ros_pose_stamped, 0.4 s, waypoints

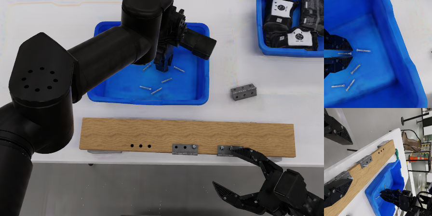R 243 -92 97, 44 75 -50, 86 -51 0, 80. L 539 56 17, 0 1 -100, -93 38 0, 13. Camera 152 5 854, 29 6 -95, 4 -100 -5
right_pose: {position: {x: 0.2426, y: -0.0924, z: 0.0972}, orientation: {x: -0.751, y: -0.430, z: -0.435, w: 0.249}}
right_gripper: {position: 0.0798}
left_pose: {position: {x: 0.5393, y: 0.0556, z: 0.0171}, orientation: {x: -0.558, y: 0.830, z: 0.004, w: 0.002}}
left_gripper: {position: 0.0131}

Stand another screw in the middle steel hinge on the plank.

right_pose: {position: {x: 0.2424, y: -0.0924, z: 0.0971}, orientation: {x: -0.750, y: -0.430, z: -0.435, w: 0.249}}
right_gripper: {position: 0.0797}
left_pose: {position: {x: 0.5395, y: 0.0532, z: 0.0148}, orientation: {x: -0.556, y: 0.831, z: 0.002, w: 0.000}}
left_gripper: {position: 0.0136}
